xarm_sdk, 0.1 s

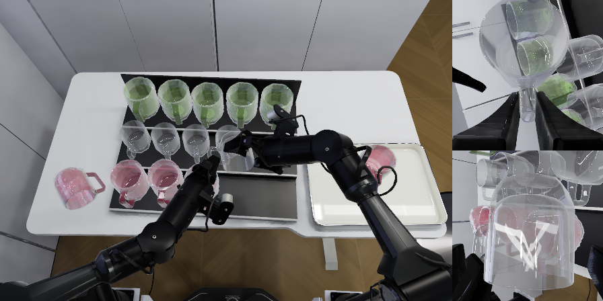R 315 -29 242, 25 72 -65, 0 -67 -74, 99. L 289 42 245, 86 -38 -33, -23 29 -93, 13. Camera -7 -7 881, 46 3 -89, 2 -100 -2
right.set_servo_cartesian([314.7, -28.9, 241.7, -131.1, -9.6, -10.8])
right.set_gripper_position(843)
left.set_servo_cartesian([289.2, 42.4, 245.0, -109.7, 9.5, -117.3])
left.set_gripper_position(112)

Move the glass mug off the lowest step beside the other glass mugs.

right.set_servo_cartesian([309.5, -62.2, 258.4, -132.3, -10.7, -11.1])
right.set_gripper_position(846)
left.set_servo_cartesian([286.8, 42.7, 246.2, -109.9, 8.3, -116.5])
left.set_gripper_position(0)
